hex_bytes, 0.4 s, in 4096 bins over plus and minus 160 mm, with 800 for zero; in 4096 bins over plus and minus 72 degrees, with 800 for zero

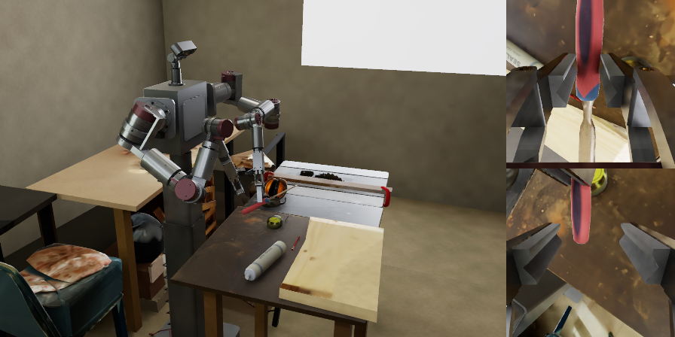R -40 738 1685, 35 91 23, 22 16 -96, 55. L 31 770 1730, 4 87 -49, 14 48 86, 23. Camera 901, 0 34 94, 100 0 0

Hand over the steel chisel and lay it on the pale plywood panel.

7FB7C381E8147EC80959E7E98188117F17F284AFFF
